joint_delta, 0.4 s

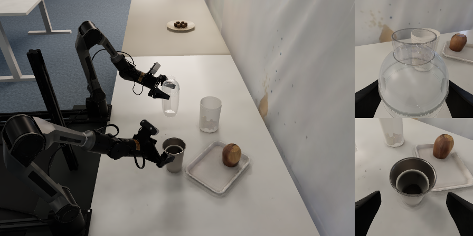R joints 30 78 -30 -8 -7 6, 295 -93 138, 66 46 -59, 58 -81 2, 99. L joints 23 88 -19 54 -55 -23, 341 289 138, 89 -32 -33, -34 -94 -1, 86. Camera 299 -783 851, 6 77 -63, 100 -7 1

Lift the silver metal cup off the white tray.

R497504498498502506501 L506529512467458538459
